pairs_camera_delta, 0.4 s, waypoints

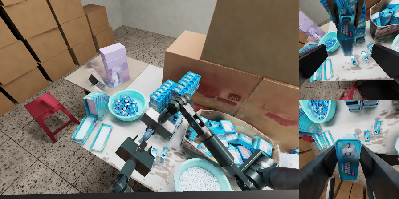R 5 164 751, -29 48 82, 79 61 -7, 34. L -34 218 705, 22 -16 96, 79 61 -8, 80. Base. Camera 1047, 0 -67 -75

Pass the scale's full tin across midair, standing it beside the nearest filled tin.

R: position x=+0 y=+0 z=+0 rotation rx=-0.1 ry=+0.0 rz=+0.0 grip=-4 | L: position x=+4 y=-20 z=+45 rotation rx=+0.7 ry=-0.5 rz=-0.1 grip=-1
